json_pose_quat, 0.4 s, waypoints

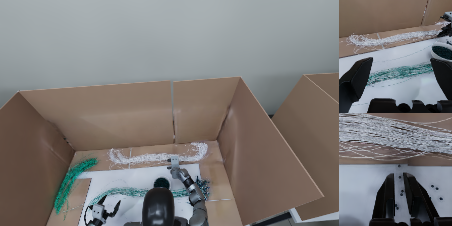R 393 -61 34, 61 3 -79, 5 -100 -1, 12. L 156 288 179, 91 -33 -26, -33 -94 4, 82. Camera -67 -36 1089, 68 0 -73, -2 -100 -2
{"right": {"position": [0.393, -0.061, 0.034], "rotation": [0.011, -0.947, -0.023, -0.321], "gripper": 0.012}, "left": {"position": [0.156, 0.288, 0.179], "rotation": [0.117, 0.783, -0.123, 0.598], "gripper": 0.082}}

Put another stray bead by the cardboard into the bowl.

{"right": {"position": [0.410, -0.062, 0.010], "rotation": [0.005, -0.944, -0.022, -0.328]}}
